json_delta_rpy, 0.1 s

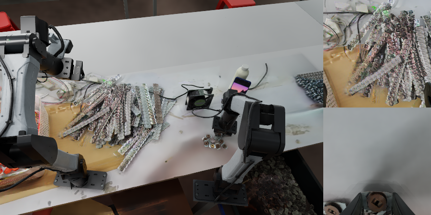R 258 -297 20, -2 0 -100, -19 -98 0, 30. L 280 321 323, 49 0 -87, 0 -100 0, 98. Camera -192 -39 842, 57 3 -82, 8 -100 3

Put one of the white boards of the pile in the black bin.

{"right": {"position": {"x": -0.4, "y": -3.4, "z": 4.9}, "grip": 0.22}}
